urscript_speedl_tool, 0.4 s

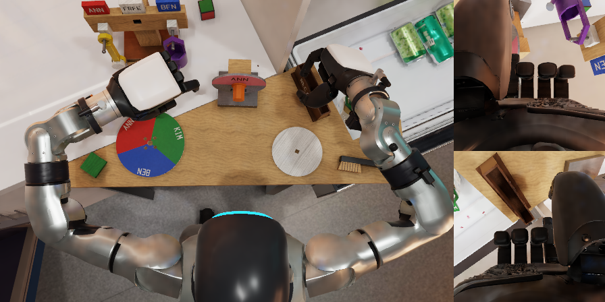R 165 769 293, -78 61 13, 15 -1 99, 32, tips -65 76 186, -70 126 191, -56 85 122, -74 95 116, -93 101 109. L -88 710 243, 52 83 18, -77 55 -31, 48, tips -25 -60 199, -26 -130 204, -29 -83 134, -49 -87 131, -70 -93 128. Camera 878, 0 98 18, 100 0 0

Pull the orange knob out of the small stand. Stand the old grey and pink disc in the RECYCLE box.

speedl(in_tool([0.048, -0.031, 0.044, 0.15, 0.08, -0.15]), a=5) # right
rq_move(180) # right
set_thumb([0.000, 0.000, 0.000]) # right
set_index([0.000, 0.000, 0.000]) # right
set_middle([0.000, 0.000, 0.000]) # right
set_ring([0.000, 0.000, 0.000]) # right
set_little([0.000, 0.000, 0.000]) # right
speedl(in_tool([0.031, -0.042, 0.067, 0.25, -0.31, 0.35]), a=5) # left
rq_move(135) # left
set_thumb([0.000, 0.000, 0.000]) # left
set_index([0.000, 0.000, 0.000]) # left
set_middle([0.000, 0.000, 0.000]) # left
set_ring([0.000, 0.000, 0.000]) # left
set_little([0.000, 0.000, 0.000]) # left
